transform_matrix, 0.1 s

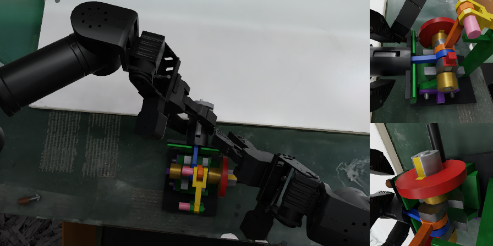R 334 -69 73, 50 41 -76, 2 88 48, 31. L 348 -7 66, -27 -49 -83, 1 86 -51, 64. Camera 203 9 893, 18 2 -98, 9 -100 0
right matrix: -0.866 0.017 0.501 0.334 0.253 0.877 0.408 -0.069 -0.432 0.480 -0.763 0.073; gripper: 0.031
left matrix: -0.963 0.014 -0.270 0.348 0.149 0.862 -0.485 -0.007 0.225 -0.508 -0.832 0.066; gripper: 0.064

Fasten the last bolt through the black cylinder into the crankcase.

right matrix: -0.865 0.016 0.502 0.333 0.254 0.876 0.409 -0.071 -0.433 0.481 -0.762 0.077; gripper: 0.032
left matrix: -0.963 0.014 -0.268 0.350 0.147 0.862 -0.485 -0.005 0.224 -0.507 -0.832 0.070; gripper: 0.065
